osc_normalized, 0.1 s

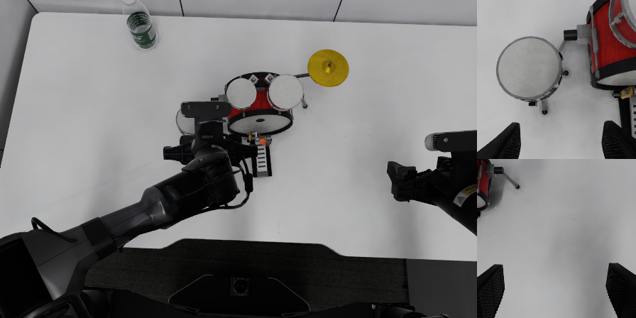R 268 -265 274, 56 11 -82, 16 -99 -2, 76. L 323 85 165, 51 13 -85, 12 -99 -8, 59. Camera 100 16 864, 27 2 -96, 6 -100 0

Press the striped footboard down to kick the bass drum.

[0.000, 0.000, 0.000, 0.000, 0.000, 0.000, -0.52, -0.013, 0.085, 0.035, -0.002, 0.015, -0.014, -0.20]
